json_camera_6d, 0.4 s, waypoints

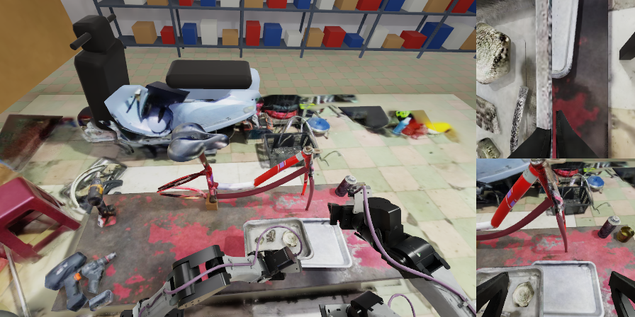R 354 157 679, -1 -25 97, 100 -1 1, 90. L 175 431 845, 45 32 83, 10 91 -40, 2. Camera 1101, 3 -66 -75
{"right": {"position": [0.354, 0.157, 0.679], "rotation": [-0.005, -0.969, -0.249, 1.000, -0.007, 0.005], "gripper": 0.090}, "left": {"position": [0.175, 0.431, 0.845], "rotation": [0.887, -0.263, -0.379, 0.098, 0.911, -0.401], "gripper": 0.002}}

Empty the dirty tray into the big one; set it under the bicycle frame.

{"right": {"position": [0.354, 0.157, 0.678], "rotation": [-0.005, -0.968, -0.249, 1.000, -0.007, 0.005], "gripper": 0.090}, "left": {"position": [0.249, 0.436, 0.823], "rotation": [0.813, -0.210, -0.543, -0.111, 0.859, -0.499], "gripper": 0.000}}
